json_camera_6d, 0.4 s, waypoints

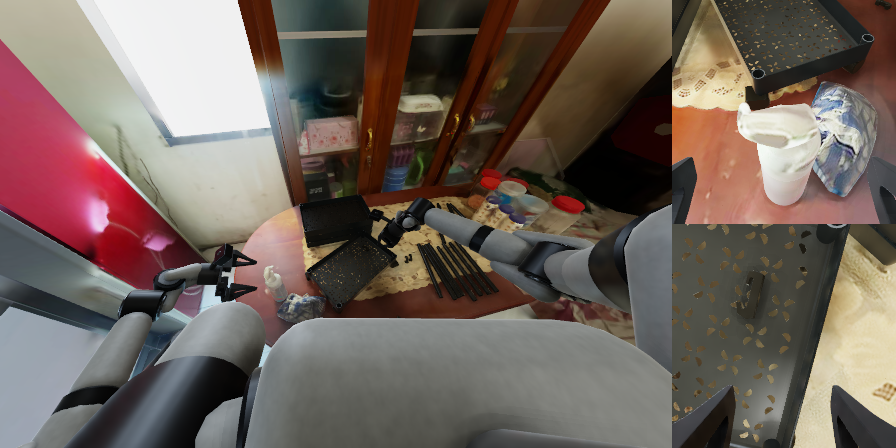R 189 69 756, -29 52 80, 58 -57 58, 49. L -253 155 572, 83 17 53, 29 68 -67, 89. Base. Camera 691, 0 -70 -72
{"right": {"position": [0.189, 0.069, 0.756], "rotation": [-0.762, -0.635, 0.129, 0.577, -0.575, 0.580], "gripper": 0.049}, "left": {"position": [-0.253, 0.155, 0.572], "rotation": [0.475, -0.712, -0.518, 0.293, 0.683, -0.669], "gripper": 0.089}, "base": [0.000, 0.000, 0.000]}

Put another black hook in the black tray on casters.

{"right": {"position": [0.341, 0.089, 0.759], "rotation": [-0.929, -0.344, -0.134, 0.162, -0.706, 0.690], "gripper": 0.050}, "left": {"position": [-0.253, 0.155, 0.573], "rotation": [0.476, -0.711, -0.518, 0.292, 0.683, -0.669], "gripper": 0.089}, "base": [0.000, 0.000, 0.000]}
